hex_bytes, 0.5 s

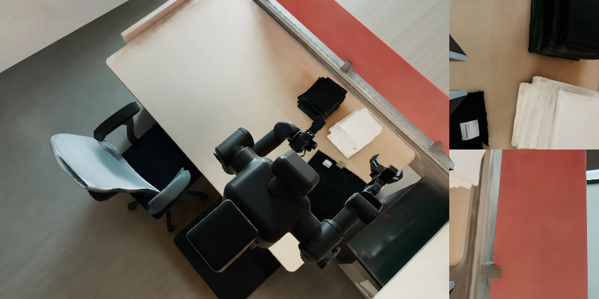R 748 1582 472, 62 26 74, 77 0 -64, 107. L 415 1666 592, 41 86 29, 71 -10 -70, 32. Camera 1805, 0 95 32, 100 0 0

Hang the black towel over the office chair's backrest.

800800800800800800000733AEA808701780816B30
